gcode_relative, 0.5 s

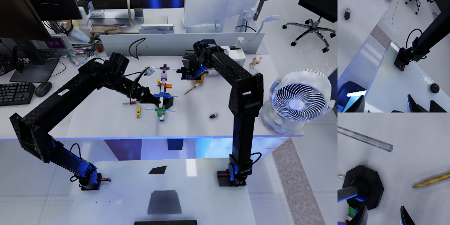R 459 -118 133, 29 41 -86, 23 -90 -36, 32. L 220 18 274, -17 -85 -50, -65 -28 71, 41. Camera -195 -25 835, 54 0 -84, -3 -100 -1

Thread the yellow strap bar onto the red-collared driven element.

T1 G91 G1 X4.7 Y-24.3 Z-18.0 A-20.0 B-9.1 C27.9 S31.0
T2 G91 G1 X0.0 Y0.0 Z0.0 A0.0 B0.0 C0.0 S42.4
